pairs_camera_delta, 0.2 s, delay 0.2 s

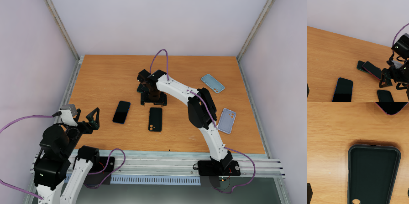R -2 16 993, -6 49 87, 100 3 5, 92. L -263 36 710, 23 -72 66, 92 -6 -38, 92. Camera 928, 0 -53 -85

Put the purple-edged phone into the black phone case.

R: position x=-1 y=-73 z=-15 rotation rx=+11.7 ry=-11.0 rz=-14.8 grip=+1 | L: position x=+0 y=+0 z=+0
